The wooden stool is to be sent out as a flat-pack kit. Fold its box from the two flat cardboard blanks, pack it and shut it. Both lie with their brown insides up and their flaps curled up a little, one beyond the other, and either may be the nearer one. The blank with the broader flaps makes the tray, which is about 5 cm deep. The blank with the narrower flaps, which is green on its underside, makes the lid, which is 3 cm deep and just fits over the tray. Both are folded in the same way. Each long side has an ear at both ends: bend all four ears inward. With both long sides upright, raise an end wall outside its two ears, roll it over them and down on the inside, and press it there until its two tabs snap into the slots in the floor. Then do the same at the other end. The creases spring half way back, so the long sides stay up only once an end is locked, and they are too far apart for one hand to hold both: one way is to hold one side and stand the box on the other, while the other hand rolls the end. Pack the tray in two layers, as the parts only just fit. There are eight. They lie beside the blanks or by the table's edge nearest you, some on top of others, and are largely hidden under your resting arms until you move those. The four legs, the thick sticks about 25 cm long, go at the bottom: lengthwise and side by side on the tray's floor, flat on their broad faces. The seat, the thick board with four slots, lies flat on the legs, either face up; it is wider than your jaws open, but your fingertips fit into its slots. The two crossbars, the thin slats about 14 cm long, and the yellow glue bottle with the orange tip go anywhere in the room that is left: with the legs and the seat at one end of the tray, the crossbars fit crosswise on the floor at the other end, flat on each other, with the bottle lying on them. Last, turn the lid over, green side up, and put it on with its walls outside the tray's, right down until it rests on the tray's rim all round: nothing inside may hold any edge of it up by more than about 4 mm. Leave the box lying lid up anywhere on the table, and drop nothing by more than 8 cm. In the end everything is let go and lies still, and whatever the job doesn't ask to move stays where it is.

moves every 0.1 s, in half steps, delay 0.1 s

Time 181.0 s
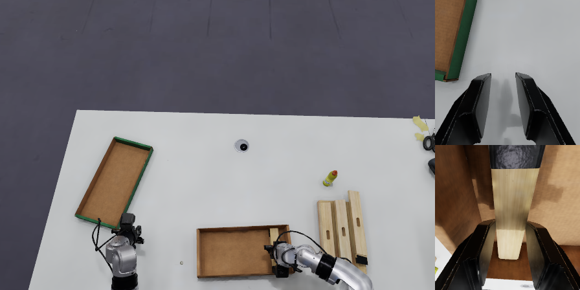C563 R540780293499597523400500498027e579724262 L426770311504584554600500493024e434739250

R499506498
R499504498
R499504496
R499504496
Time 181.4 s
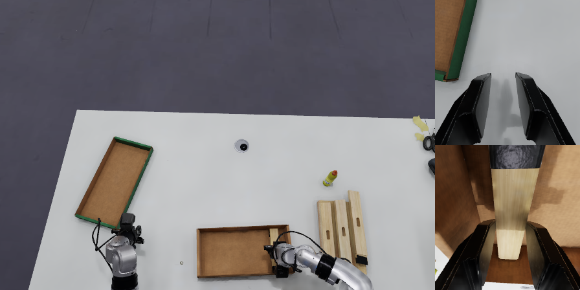C563 R540780293499597523400500498027e579724262 L426770311504584554600500493024e434739250

hold
hold
hold
R500500500500500500514
R500500500500500500510
